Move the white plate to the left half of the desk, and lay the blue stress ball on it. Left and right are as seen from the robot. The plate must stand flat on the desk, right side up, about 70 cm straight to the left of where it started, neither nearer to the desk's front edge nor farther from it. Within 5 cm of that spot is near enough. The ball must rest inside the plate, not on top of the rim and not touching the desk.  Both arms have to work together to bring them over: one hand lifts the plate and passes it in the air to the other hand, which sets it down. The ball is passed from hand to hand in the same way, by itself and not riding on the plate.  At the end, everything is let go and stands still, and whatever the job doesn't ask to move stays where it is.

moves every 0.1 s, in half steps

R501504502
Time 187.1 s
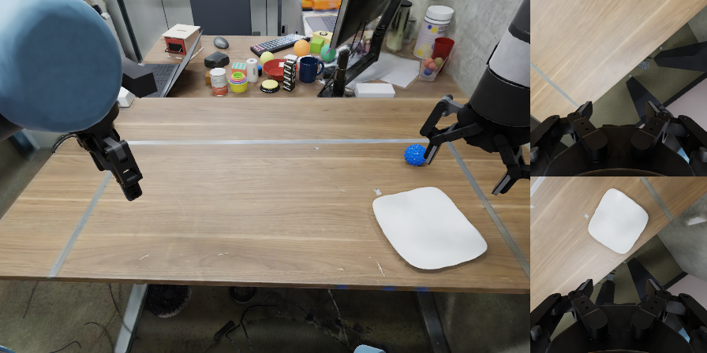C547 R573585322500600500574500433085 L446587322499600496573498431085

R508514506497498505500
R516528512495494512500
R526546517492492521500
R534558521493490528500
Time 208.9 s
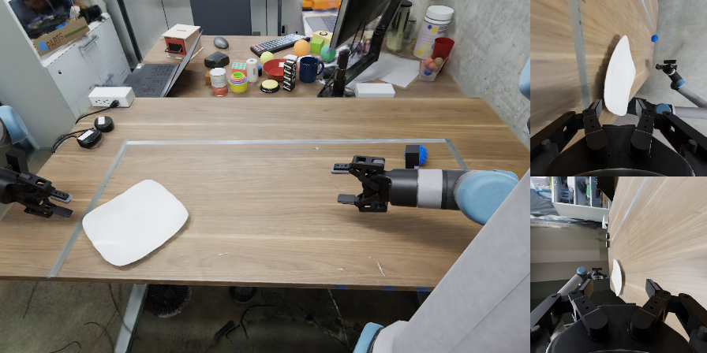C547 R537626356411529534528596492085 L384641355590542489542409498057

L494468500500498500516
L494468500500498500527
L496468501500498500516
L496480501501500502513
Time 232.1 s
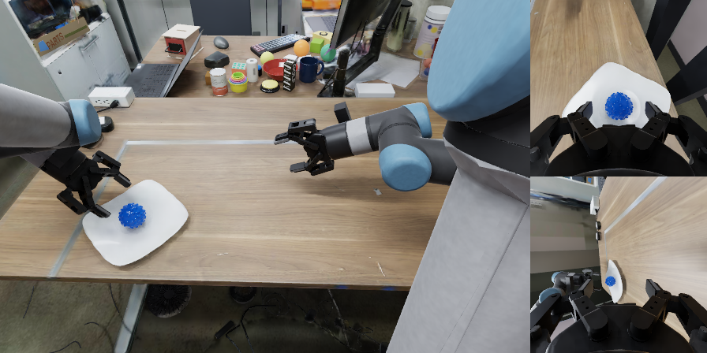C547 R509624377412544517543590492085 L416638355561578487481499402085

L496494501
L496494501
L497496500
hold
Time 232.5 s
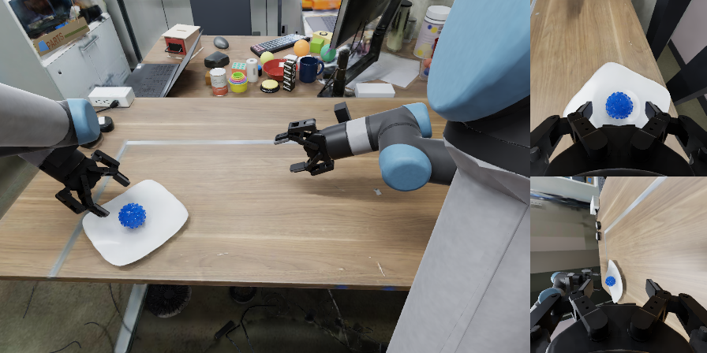C547 R509624377412544517543590492085 L415637355561579488481500402085

hold
hold
hold
hold
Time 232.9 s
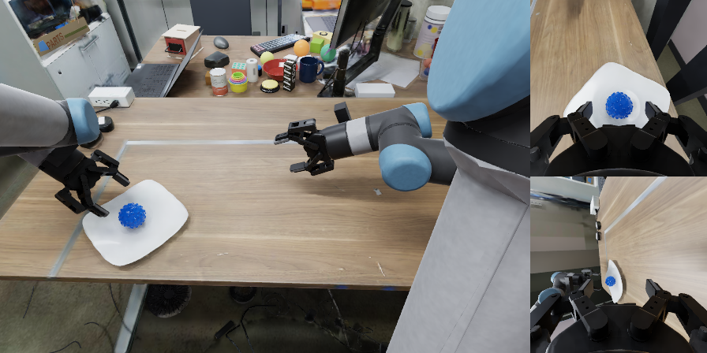C547 R509624377412544517543590492085 L415637355561579488481500402085

hold
hold
hold
hold
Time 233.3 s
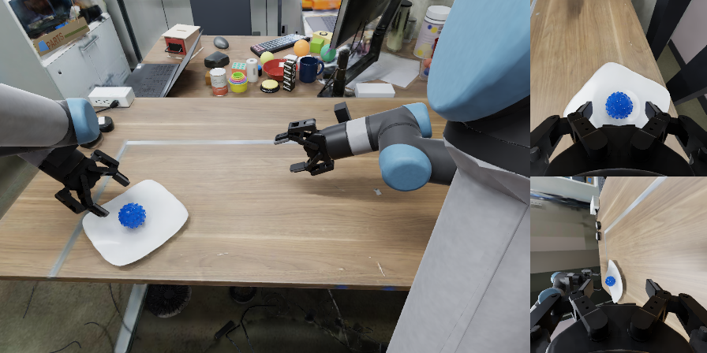C547 R509624377412544517543590492085 L415637355561579488481500402085

hold
hold
hold
hold
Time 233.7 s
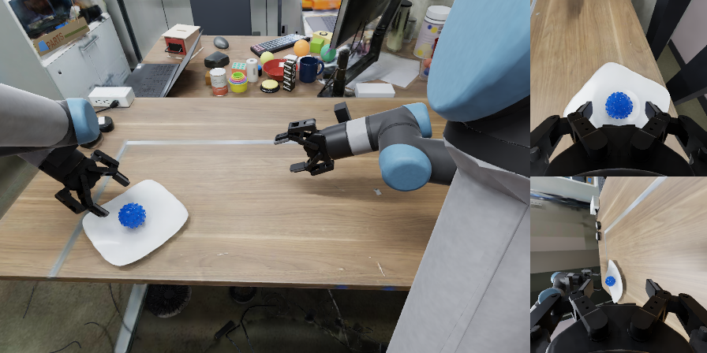C547 R509624377412544517543590492085 L415637355561579488481500402085

done
